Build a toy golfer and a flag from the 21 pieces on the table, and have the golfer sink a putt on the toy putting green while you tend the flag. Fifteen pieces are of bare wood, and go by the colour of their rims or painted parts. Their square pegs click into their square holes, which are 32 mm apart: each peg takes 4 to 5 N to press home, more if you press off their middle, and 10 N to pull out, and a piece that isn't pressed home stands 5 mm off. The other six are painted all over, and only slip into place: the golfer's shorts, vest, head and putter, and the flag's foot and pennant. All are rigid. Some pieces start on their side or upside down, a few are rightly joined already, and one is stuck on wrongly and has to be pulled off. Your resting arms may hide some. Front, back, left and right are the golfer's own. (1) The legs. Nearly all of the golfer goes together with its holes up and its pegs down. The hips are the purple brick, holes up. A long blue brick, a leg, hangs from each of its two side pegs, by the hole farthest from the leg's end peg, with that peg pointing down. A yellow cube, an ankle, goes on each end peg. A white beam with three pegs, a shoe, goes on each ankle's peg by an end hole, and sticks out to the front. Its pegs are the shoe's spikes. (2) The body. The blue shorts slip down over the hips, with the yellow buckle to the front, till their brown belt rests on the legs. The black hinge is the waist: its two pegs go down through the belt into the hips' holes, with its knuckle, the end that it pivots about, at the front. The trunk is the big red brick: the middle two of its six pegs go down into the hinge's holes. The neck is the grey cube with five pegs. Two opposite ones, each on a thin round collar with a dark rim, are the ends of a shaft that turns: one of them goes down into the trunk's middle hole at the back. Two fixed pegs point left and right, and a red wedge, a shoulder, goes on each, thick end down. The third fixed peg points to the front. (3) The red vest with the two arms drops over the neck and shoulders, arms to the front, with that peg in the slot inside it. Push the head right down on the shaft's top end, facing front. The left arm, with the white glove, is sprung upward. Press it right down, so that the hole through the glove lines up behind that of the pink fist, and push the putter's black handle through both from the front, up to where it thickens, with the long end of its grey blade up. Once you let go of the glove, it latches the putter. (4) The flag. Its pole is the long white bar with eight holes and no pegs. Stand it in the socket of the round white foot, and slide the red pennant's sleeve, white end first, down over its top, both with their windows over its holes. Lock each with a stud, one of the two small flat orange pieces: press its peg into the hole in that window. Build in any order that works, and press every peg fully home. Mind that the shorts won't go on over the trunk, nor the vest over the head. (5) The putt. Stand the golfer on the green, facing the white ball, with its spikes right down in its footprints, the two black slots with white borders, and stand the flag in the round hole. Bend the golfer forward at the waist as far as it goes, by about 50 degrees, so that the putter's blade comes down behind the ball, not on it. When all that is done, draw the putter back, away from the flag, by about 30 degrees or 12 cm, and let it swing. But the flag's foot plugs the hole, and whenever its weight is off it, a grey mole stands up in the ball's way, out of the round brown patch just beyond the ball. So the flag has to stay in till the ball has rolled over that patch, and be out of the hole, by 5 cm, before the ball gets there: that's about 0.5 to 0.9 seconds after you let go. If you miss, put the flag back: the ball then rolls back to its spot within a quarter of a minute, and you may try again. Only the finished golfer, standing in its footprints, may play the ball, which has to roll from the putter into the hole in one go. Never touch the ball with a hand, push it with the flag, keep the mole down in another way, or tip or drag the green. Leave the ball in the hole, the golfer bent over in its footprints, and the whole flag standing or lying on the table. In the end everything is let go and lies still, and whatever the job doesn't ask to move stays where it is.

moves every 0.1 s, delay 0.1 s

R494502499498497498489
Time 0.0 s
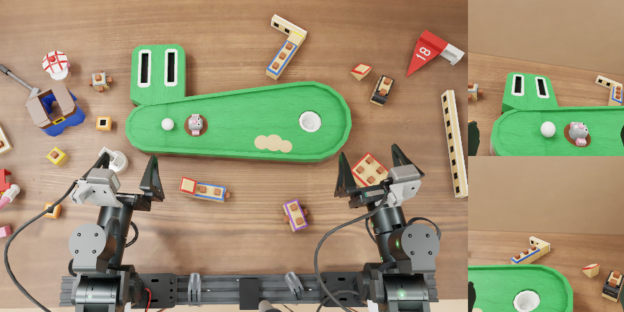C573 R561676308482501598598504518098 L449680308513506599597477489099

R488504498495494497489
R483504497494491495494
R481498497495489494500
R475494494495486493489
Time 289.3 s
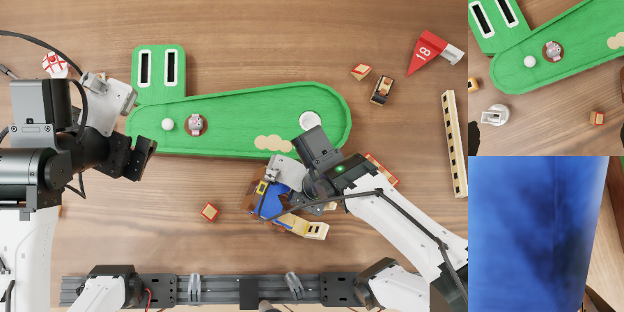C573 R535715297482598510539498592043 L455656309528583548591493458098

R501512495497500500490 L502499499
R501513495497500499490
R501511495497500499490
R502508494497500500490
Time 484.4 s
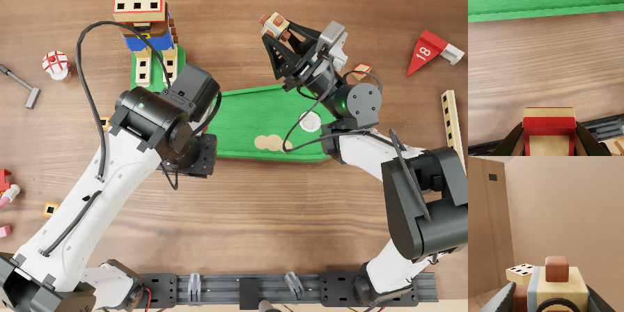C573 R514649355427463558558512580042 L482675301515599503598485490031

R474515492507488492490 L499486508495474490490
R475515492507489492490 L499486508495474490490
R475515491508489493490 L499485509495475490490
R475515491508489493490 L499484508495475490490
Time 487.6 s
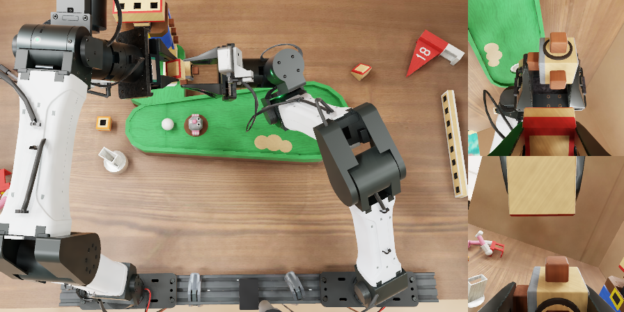C573 R474668343402485490495468594042 L474654337557577530496466594031

R498497494
R499497495
R499497496
R499497496
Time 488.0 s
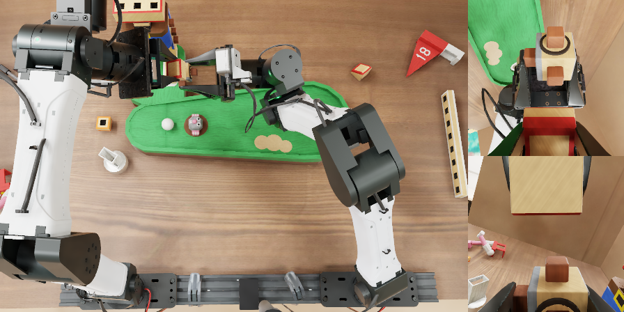C573 R473668343402485489495468594042 L475654337557576530496466594031

R500497495
R500497496
R499497495
R499497495
R500497496
R500497496
R500497496
R500497496
R500497495
R500497496
R500497496
R500497496
R500497496
R500497496
R501497497
R501498498
hold
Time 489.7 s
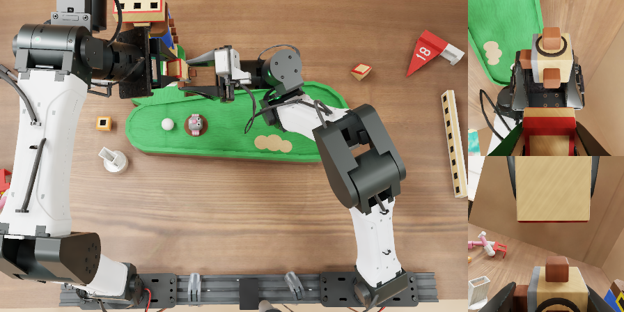C573 R473667342402485489494467594042 L475654337557576530496466594031

hold
hold
hold
hold
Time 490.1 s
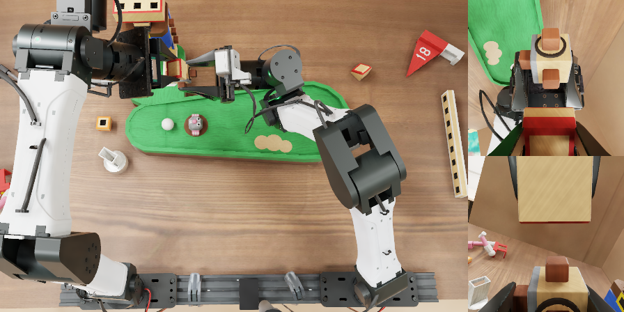C573 R473668342402485489494467594042 L475654337557576530496466594031

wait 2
R501496498
R501492496
R502489495501500499490
R502488495
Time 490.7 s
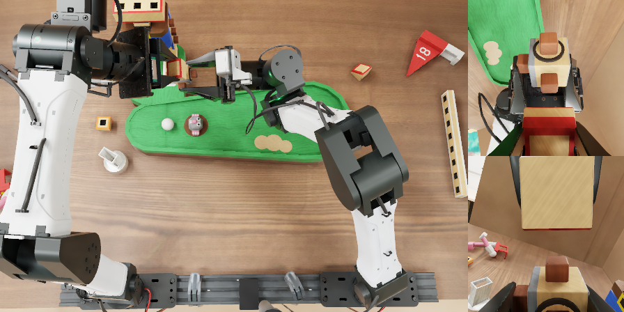C573 R473667341402486489494468595042 L475654337557576530496466594031

R501491496
R500497498
R499502499
R499504500
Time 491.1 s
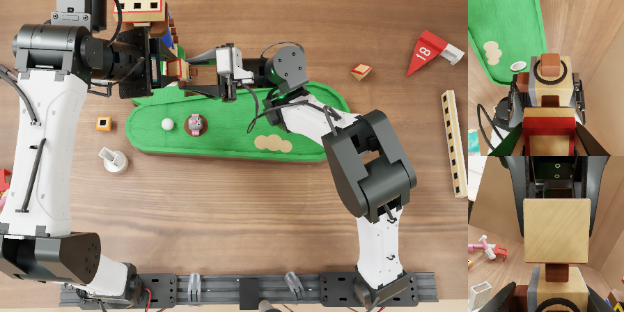C573 R474663340402486489494466594042 L475654337557576530496466594031

R499503500
R499503500
R499503500
R499503500
R499503500
R499503500
R499503500
R499503500
R500503501
R500503501
R500502501
R500503501
R500503501
R500503501
R500503501
R500503501
R500502501
R500502501
R500502501
R500502501
R500502501
R500501500
R500499499498500499490
R500497499
R500493497
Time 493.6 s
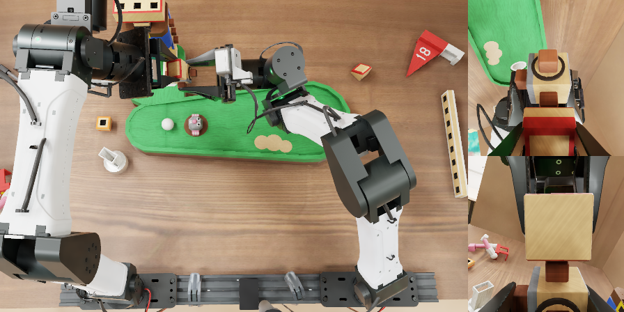C573 R474664340401487489493469595042 L475654337557576530496466594031

R500490497
R501490497
R501489497
R501489497
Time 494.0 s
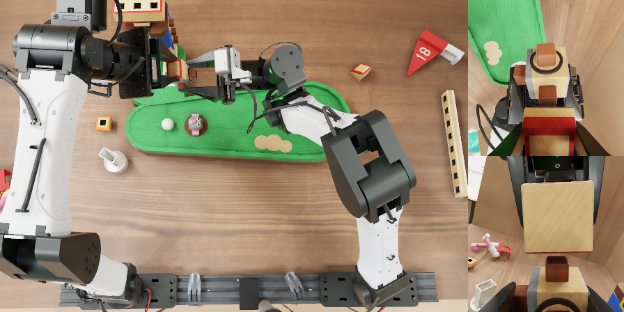C573 R474665340401488489493470595042 L475654337557576530496466594031

R501489497
R501489497
R501490498
R500494498
hold
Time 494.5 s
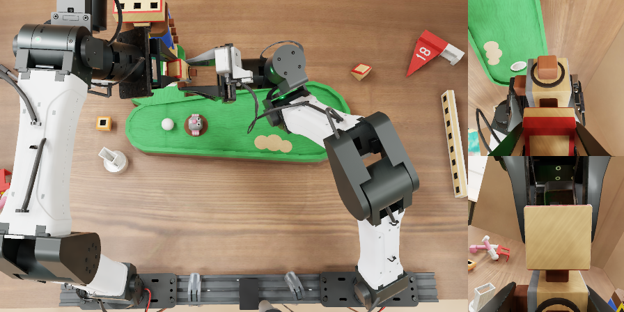C573 R474662339402487489493468595042 L475654337558576530496466594031

hold
hold
R499497499 L499501500
R499494498501501500490
R499492498 L499502500
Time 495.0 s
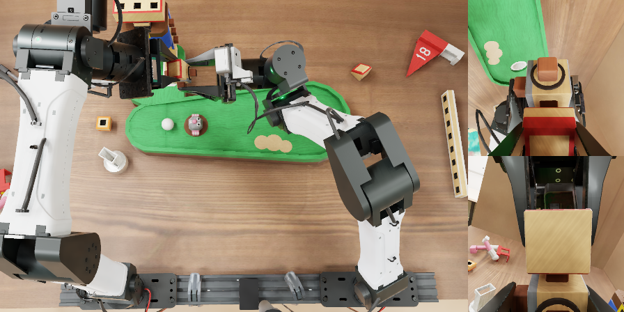C573 R474662339401487489493469595042 L475654337557576530497466594031

R499491498503501501490 L498503501499499501490
R499488497504500502490 L498505501
R499485497504500502490 L497507501498499502490
R498482496505500502490 L496509502498499503490
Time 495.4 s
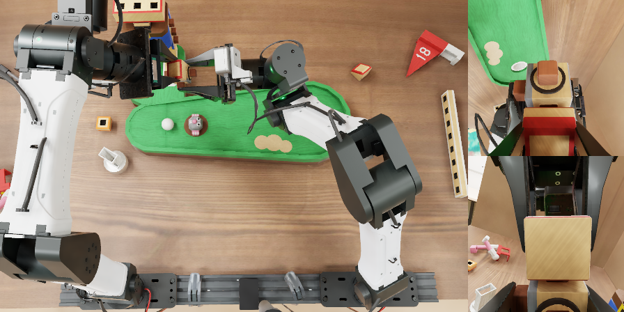C573 R474662339401488489494469595042 L475654337558576529497466594031

R498480495506500503490 L495510502498498504490
R498477494507499504490 L495512502497498504490
R498476494507499504490 L495513502496498504490
R498473493508499504490 L494515503496498504490
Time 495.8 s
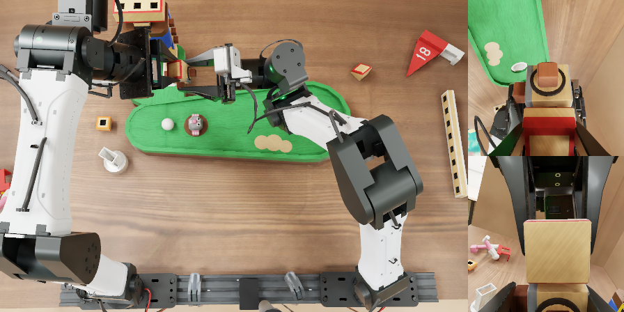C573 R474662339401488489494469595042 L475655337557577529496466594031

R498471492509499504490 L493517503496498505490
R498468491509499505490 L493518503495498505490
R498465490510499505490 L492520503495498506490
R497463489510499505490 L491522503494497506490
R497460488511499506490 L491524504494497507490
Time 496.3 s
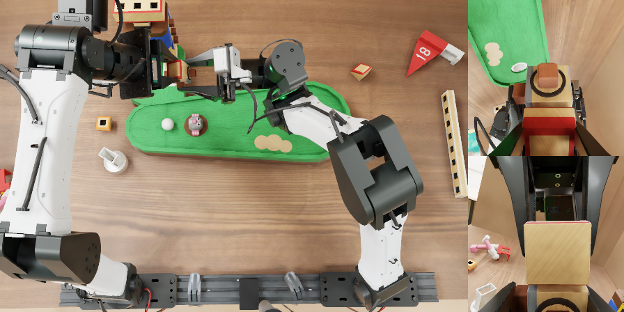C573 R474662339401489490494469595042 L475655337557577529496466594031

R497457487512499507490 L490526504493497507490
R498455487513498507490 L490527504493497508490
R498456487512498507490 L490527504493497508490
R498453486512498507490 L489528504493497508490
